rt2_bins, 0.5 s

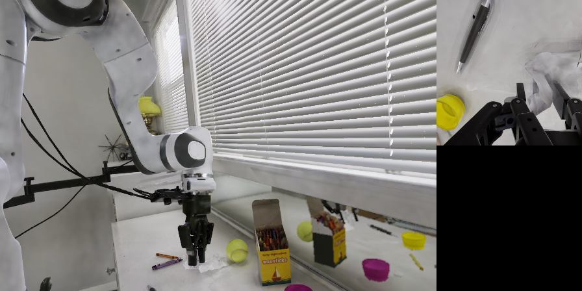R 371 194 60, -15 -23 -96, 67 69 -26, 36. Camera 259 -530 391, 26 96 -6, 96 -27 -9

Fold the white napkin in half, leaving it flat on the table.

0 147 146 131 146 115 127 95
